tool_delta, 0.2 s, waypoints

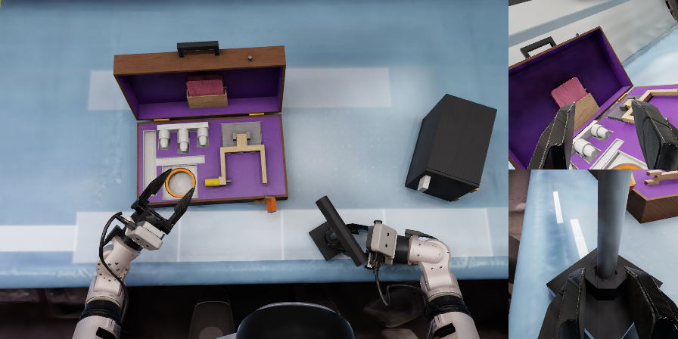R 154 915 120, -93 30 23, 24 -1 97, 28. L -132 821 200, 63 -15 76, 74 42 -53, 45. Camera 940, 0 96 27, 100 0 0

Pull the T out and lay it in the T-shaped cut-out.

R498498500501499501472 L510526512493508510501
